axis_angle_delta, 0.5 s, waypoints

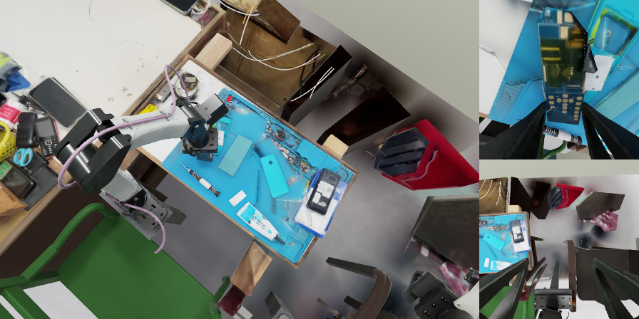R 276 -354 315, 48 1 -87, -1 -100 -1, 90. L 248 258 29, 1 -9 -100, 64 -77 8, 50. Camera 112 7 963, 19 15 -97, 64 -77 0

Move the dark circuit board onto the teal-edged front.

right position: 0.0 0.0 0.0
left position: -1.4 -5.6 1.8; rotation: 0.18 -0.06 -0.98 19.3; gripper: 4.7
